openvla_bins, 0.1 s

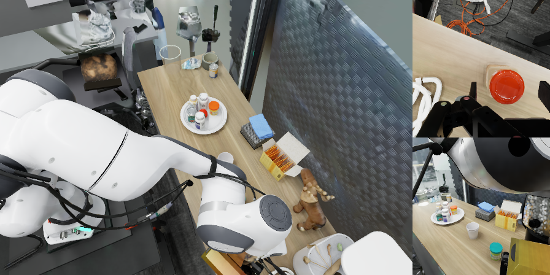R 72 363 673, -17 66 73, -72 -59 36, 76. Camera 873, 0 -52 -85

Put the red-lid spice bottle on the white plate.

127 132 135 128 127 128 217
